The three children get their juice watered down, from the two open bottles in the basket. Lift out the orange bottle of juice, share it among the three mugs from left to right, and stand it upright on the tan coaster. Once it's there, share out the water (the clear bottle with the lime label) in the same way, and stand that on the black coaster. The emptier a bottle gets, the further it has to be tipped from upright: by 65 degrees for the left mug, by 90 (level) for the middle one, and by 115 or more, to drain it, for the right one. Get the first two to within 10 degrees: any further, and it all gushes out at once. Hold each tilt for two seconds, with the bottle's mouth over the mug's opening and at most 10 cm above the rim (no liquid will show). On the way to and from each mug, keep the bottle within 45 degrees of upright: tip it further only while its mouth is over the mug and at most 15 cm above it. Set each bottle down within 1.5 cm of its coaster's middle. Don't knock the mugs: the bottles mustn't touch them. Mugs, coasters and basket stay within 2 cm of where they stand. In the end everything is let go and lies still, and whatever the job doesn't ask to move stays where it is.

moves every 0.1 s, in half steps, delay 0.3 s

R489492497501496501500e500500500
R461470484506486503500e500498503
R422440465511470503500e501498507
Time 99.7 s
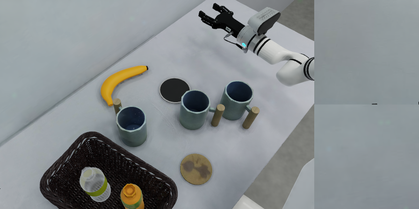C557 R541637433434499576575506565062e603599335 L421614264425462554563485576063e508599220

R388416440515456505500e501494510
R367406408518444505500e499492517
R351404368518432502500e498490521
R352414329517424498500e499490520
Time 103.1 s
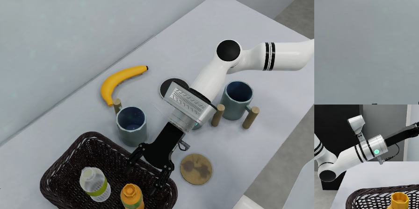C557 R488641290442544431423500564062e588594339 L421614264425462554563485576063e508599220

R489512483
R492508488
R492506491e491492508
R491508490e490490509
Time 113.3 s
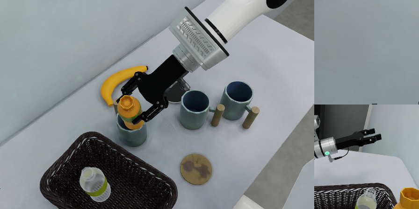C557 R484612320428559463439472574046e593556369 L421614264425462554563485576063e508599220

R493518563518498499490
R491522576520500498490
R487530566521498500490
R482540560523496501490
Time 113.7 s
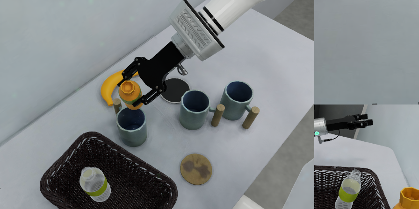C557 R483614332428562470439463571046e594554370 L421614264425462554563485576063e508599220

R488534538516494499490
R481542518514492501490
R469556504520488504490
R478548496514492501490
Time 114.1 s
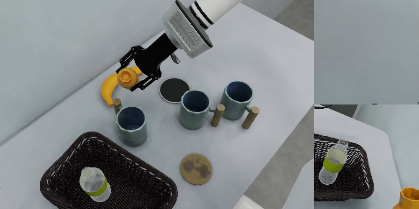C557 R480620345428566479438452562046e592556369 L421614264425462554563485576063e508599220

R486532497517486504490
R486524502525476507490e489528485
R493530504525474507490
R499530499525474507490
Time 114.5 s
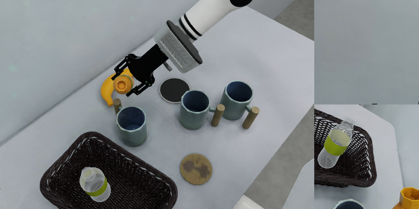C557 R476628347428567481434444550046e588560366 L421614264425462554563485576063e508599220

R503530497527476505490
R501526499527476505490
R503524500524476505490
R503522500521480505490
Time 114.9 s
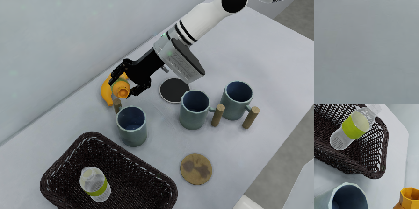C557 R474633347428567481431432524046e586565364 L421614264425462554563485576063e508599220

R501514499511490503490
R501508499
R503504500
R503504500
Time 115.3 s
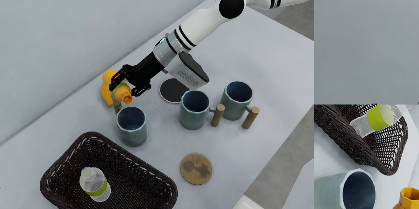C557 R474636347428567481432427502046e586567363 L421614264425462554563485576063e508599220

R503504500
hold
hold
hold
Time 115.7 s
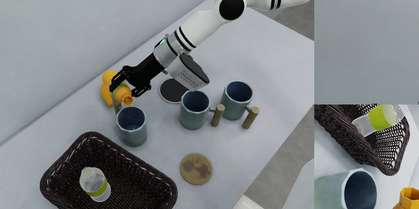C557 R474636347428566481432426500046e586567363 L421614264425462554563485576063e508599220

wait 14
R500494500490510495490
R500490500480518493490
R497478500476522495490
R497474503473526495490
R497472503473526495490
R500474503473526492490
R506472500475524493490
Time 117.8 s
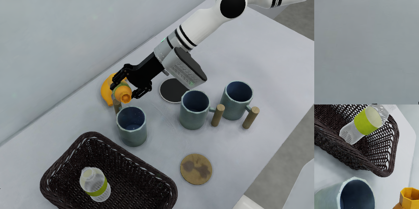C557 R475635347428567481430432522046e586566364 L421614264425462554563485576063e508599220

R509468498475524493490
R528474507476520498490
R543478520482514501490
R561490531483514505490
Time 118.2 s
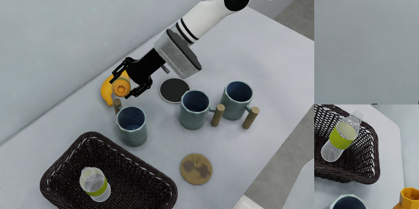C557 R475631347428567481433441545046e587563365 L421614264425462554563485576063e508599220

R569496531486510508490
R550504522490506504490
R549504521491504505490
R557500518491500511490
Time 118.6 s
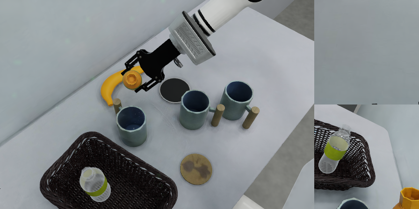C557 R484626349425563479440449561046e598563368 L421614264425462554563485576063e508599220

R559510520490502507490
R560514518491502508490
R559510517495498513490
R555516515494500508490
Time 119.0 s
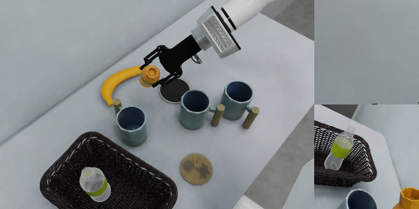C557 R495626353422558476443449564046e612568366 L421614264425462554563485576063e508599220

R546514509495498507490
R536506507500496508490
R534506510498498507490
R527504505498498507490
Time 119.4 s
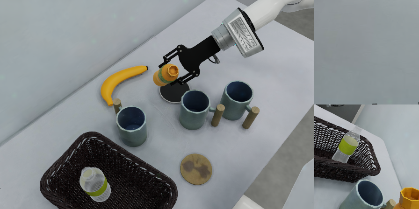C557 R505628356419552474445446563046e621574360 L421614264425462554563485576063e508599220

R517502504
R514502501501498504490
R513500502505494506490
R514502503504496504490
